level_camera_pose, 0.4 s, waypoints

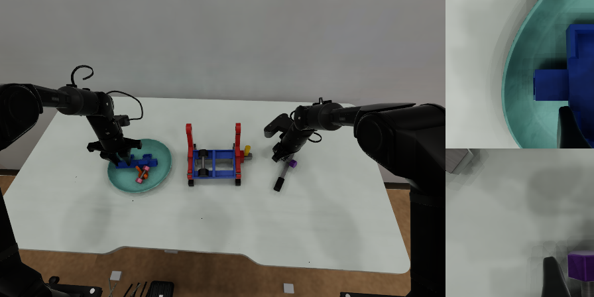R 194 629 423, -8 98 17, 72 -6 69, 45. L -305 608 383, 1 99 -11, 100 0 7, 27. Camera 658, 0 82 58, 100 0 0
R548657356492598517572494569045 L424652346501599489600500507027

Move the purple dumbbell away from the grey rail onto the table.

R548660357493598517573494568046 L424652346501599489600500507000
